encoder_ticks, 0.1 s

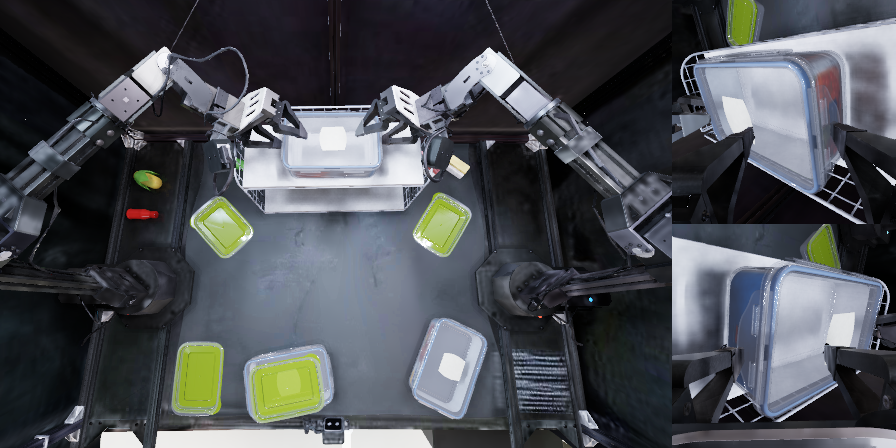R joints -53 7 -5 -137 -69 19, 289 -72 265, -11 70 -71, -11 70 71, 60. L joints 53 5 -2 138 -69 -19, 278 84 272, -12 -70 -70, 11 69 -71, 60. Camera -3 -3 771, 22 0 -97, 0 -100 0
1442,2129,1992,487,1261,2265,60,2648,2104,2023,3616,1258,1827,60

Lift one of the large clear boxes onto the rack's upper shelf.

1423,2094,2018,514,1256,2245,60,2667,2069,2043,3603,1247,1846,60
